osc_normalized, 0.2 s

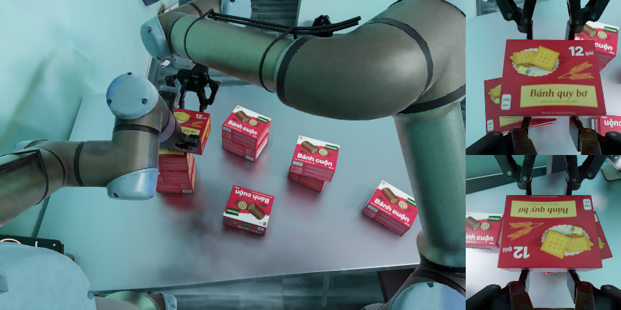R 523 111 239, -41 10 -91, 22 98 1, 48. L 412 137 236, 41 -9 -91, -22 -97 0, 48. Camera -111 8 884, 61 -1 -79, 0 -100 0

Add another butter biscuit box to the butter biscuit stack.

[-0.001, 0.070, 0.002, 0.005, 0.008, 0.055, -0.11, -0.008, 0.045, 0.000, -0.001, 0.001, 0.057, -0.09]
